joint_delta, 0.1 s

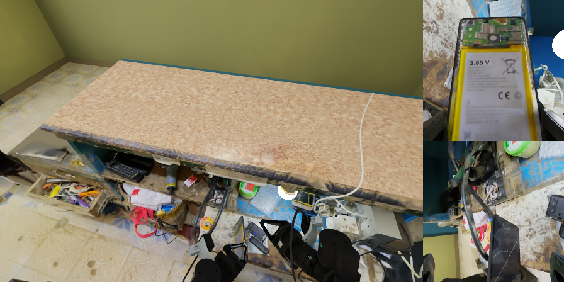R joints -7 38 21 -15 -25 60, 262 -192 137, 81 33 -49, -34 -42 -84, 90. L joints -48 89 29 34 12 -81, 245 -90 84, 44 -78 -44, 16 -41 90, 72. Camera 128 22 733, 65 -18 -74, -27 -96 0

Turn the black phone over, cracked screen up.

R544520456595513655500 L522490495587546362490
